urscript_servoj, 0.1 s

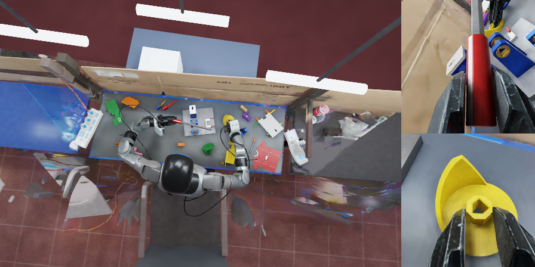R joints -11 -45 11 -1 39 27 15, 338 -201 18, 76 34 -55, 41 -91 0, 21. L joints -34 66 -45 24 -20 -65 -33, 279 97 128, 27 -95 -14, -61 -6 -79, 19. Camera 55 -72 1270, 15 2 -99, 15 -99 0
servoj([-0.1920, -0.7886, 0.1839, -0.0245, 0.6741, 0.4698, 0.2563]) # right
rq_move(190) # right
servoj([-0.5996, 1.1463, -0.7777, 0.4137, -0.3492, -1.1407, -0.5701]) # left
rq_move(196) # left

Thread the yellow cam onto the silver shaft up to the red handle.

servoj([-0.1943, -0.7919, 0.1792, -0.0385, 0.6825, 0.4835, 0.2517]) # right
rq_move(255) # right
rq_move(255) # left
